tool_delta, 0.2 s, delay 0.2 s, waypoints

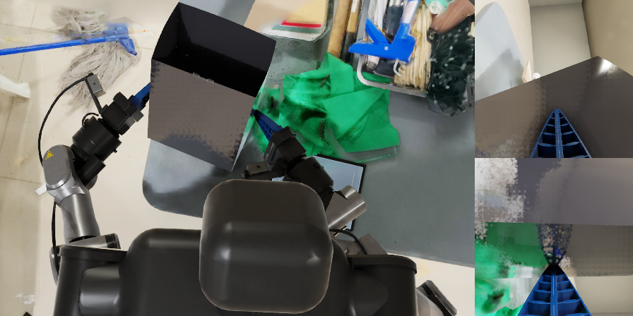R 46 1279 325, -57 18 80, 12 -95 30, 0. L -179 1277 403, 68 -5 74, -1 -100 -6, 0. Camera 1446, 0 98 17, 100 0 0

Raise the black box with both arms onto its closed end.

R517491489494501490500 L482498487499498499500
